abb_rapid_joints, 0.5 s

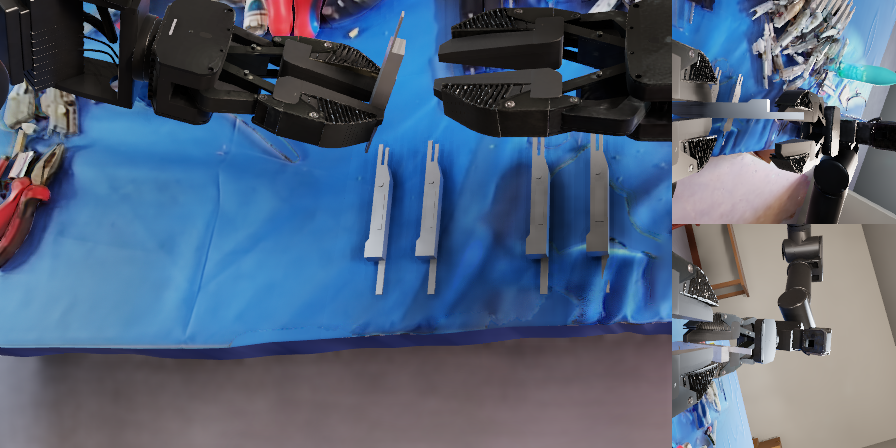R joints -35 -26 27 -72 -48 12 76, 493 -23 197, -4 98 18, 97 8 -24, 25. L joints 83 131 70 -88 80 16 -47, 494 56 159, -1 -85 -52, -95 -15 27, 14. Camera 157 -195 708, 36 40 -84, 16 -92 -36
T_ROB_R: MoveAbsJ [-35.1,-25.6,27.1,-72.3,-47.6,12.0,76.3], vmax, fine, tool0;
T_ROB_R: g_MoveTo 24.6;
T_ROB_L: MoveAbsJ [82.9,131.3,70.3,-88.4,80.2,16.0,-46.9], vmax, fine, tool0;
T_ROB_L: g_MoveTo 14.0;

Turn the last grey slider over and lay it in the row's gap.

T_ROB_R: g_MoveTo 25.2;
T_ROB_L: MoveAbsJ [83.7,129.7,70.9,-89.3,81.4,9.6,-50.0], vmax, fine, tool0;
T_ROB_L: g_MoveTo 0.0;
